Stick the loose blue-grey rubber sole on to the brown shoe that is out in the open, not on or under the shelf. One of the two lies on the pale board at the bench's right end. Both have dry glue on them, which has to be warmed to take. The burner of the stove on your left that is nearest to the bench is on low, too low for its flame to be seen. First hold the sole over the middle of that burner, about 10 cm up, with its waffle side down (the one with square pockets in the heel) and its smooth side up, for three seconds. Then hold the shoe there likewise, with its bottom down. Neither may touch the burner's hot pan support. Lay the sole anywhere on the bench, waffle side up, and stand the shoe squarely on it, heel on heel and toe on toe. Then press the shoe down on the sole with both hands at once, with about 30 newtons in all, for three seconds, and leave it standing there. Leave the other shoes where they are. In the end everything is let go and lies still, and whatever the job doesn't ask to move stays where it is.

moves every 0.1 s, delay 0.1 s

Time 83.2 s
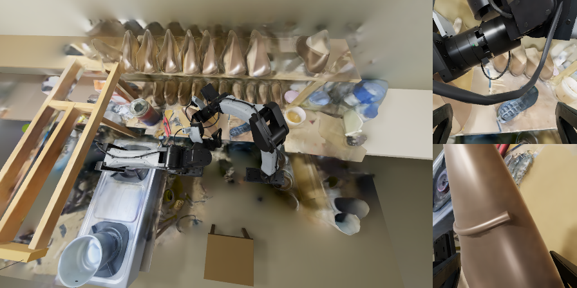C572 R463656335425566492544559568080 L487626308538529588586454478097

R506460508484518516490 L483474507510495504500
R506459508484518516490 L483476507510495504500
R507460509483517516490 L483479508509495504500
R507461510482517515490 L482482508508494505500
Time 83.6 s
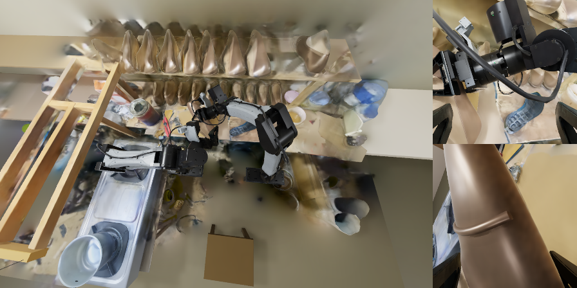C572 R466653338418557499549573547080 L483622310535523591588460476097

R508462511482517515490 L482487508507494505500
R508462512483517515490 L483491508506494505500
R509461512483516515490 L483496509505494505500
R509461513483516515490 L485502509505494506500
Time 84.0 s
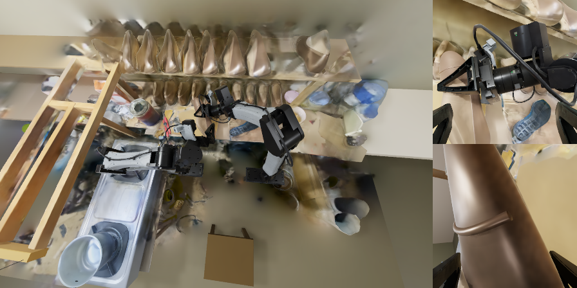C572 R470650341413549507549584523080 L479619312530519593590462478097

R510462514483516515490 L486509508504495506500
R510462515483516515490 L489513507503496506500
R510463516484515514490 L491515507501498505500
R509463516485514513490 L494516506500499505500
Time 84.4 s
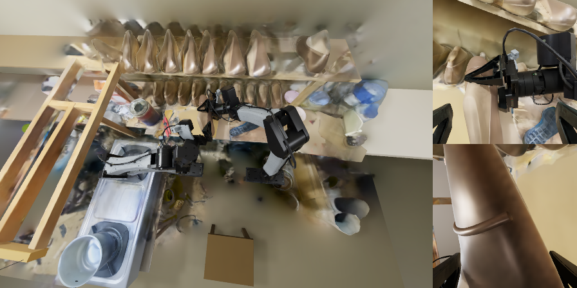C572 R474648345410542515542591498080 L475623314524517595592465483097

R507464514489511512490 L497514505500500504500
R505465512493509511490 L500512504500501503500
R504467511496507509490 L500511503
R503467511497506508490 L500510503
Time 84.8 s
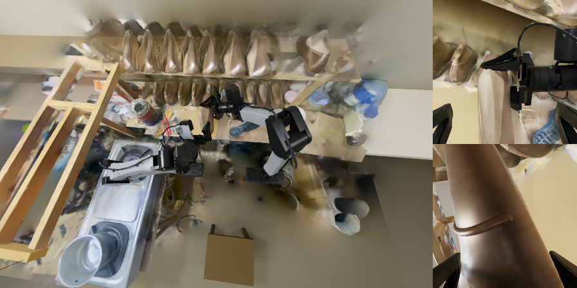C572 R477646348410539519535592481080 L474627316523518596593466484097

R503467512498506508490 L501510503
R503466512499506508490 L500510503
R504466512500506508490 L500510502500501501500
R502468510502505507490 L500506502
